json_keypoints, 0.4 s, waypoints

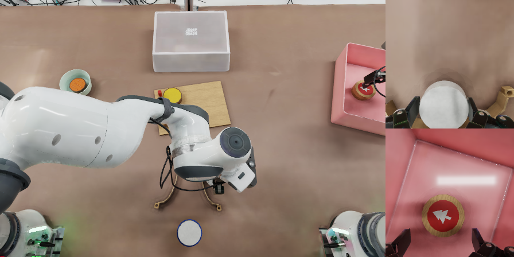R 507 -690 81, 12 1 -99, 6 -100 0, 84. L 178 -88 30, 0 2 -100, -100 1 0, 66. Camera 19 -15 867, 37 1 -93, 0 -100 0
{"right": {"points": [492.9, -691.3, 200.2, 504.0, -638.4, 81.1, 510.1, -742.3, 81.0]}, "left": {"points": [178.5, -90.7, 149.6, 134.9, -87.9, 29.8, 221.2, -88.4, 29.5]}}

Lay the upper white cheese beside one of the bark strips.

{"right": {"points": [492.9, -691.3, 200.3, 503.8, -638.1, 81.1, 510.1, -742.6, 81.1]}, "left": {"points": [177.3, -84.9, 137.3, 134.0, -82.7, 17.4, 220.4, -82.7, 17.3]}}
